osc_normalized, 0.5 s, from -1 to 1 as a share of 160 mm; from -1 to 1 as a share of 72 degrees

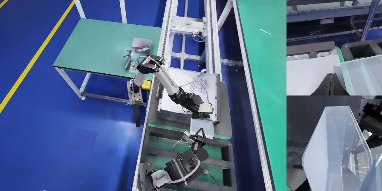R 342 -98 135, 56 82 -13, 4 12 99, 30. L 402 -25 174, 78 -47 -41, -51 -86 0, 0. Camera -42 -271 1035, 8 46 -88, 99 -17 0

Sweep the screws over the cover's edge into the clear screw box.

[0.002, -0.001, -0.001, 0.000, 0.000, 0.000, 1.00, -0.043, -0.123, 0.132, 0.003, 0.003, -0.006, 1.00]
